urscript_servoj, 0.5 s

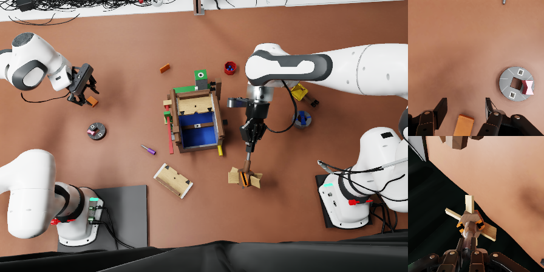R joints 97 1 -52 -134 45 95 -14, 126 -142 238, -80 18 -57, 28 -72 -63, 13. L joints -90 -66 90 -140 58 117 76, 428 473 129, -9 -26 -96, -89 45 -4, 56. Camera -165 28 1171, 35 -1 -94, -6 -100 -1
servoj([1.6999, 0.0137, -0.9138, -2.3444, 0.7808, 1.6601, -0.2415]) # right
rq_move(217) # right
servoj([-1.5707, -1.1459, 1.5700, -2.4516, 1.0126, 2.0379, 1.3290]) # left
rq_move(93) # left

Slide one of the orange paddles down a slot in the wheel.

rq_move(254) # right
servoj([-1.7017, -1.1884, 1.6947, -2.2124, 1.0151, 1.9399, 1.5991]) # left
